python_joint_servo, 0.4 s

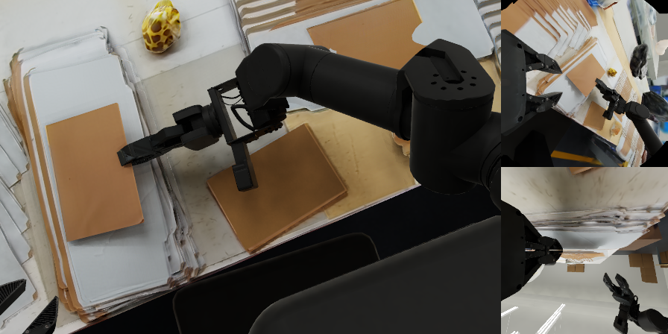R joints -52 -1 87 -33 65 -42 -36, 365 218 69, -8 97 -22, -2 22 97, 2. L joints 68 23 45 -133 14 12 -55, 181 366 143, 53 -47 -70, -67 -74 0, 50. Camera 158 56 857, 17 -5 -98, -26 -97 0
right.servo_j([-0.906, -0.010, 1.521, -0.573, 1.142, -0.736, -0.628])
right.gripper.move(0.002)
left.servo_j([1.191, 0.400, 0.793, -2.313, 0.248, 0.207, -0.960])
left.gripper.move(0.050)

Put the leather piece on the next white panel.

right.servo_j([-0.886, -0.065, 1.498, -0.692, 1.098, -0.689, -0.481])
right.gripper.move(0.014)
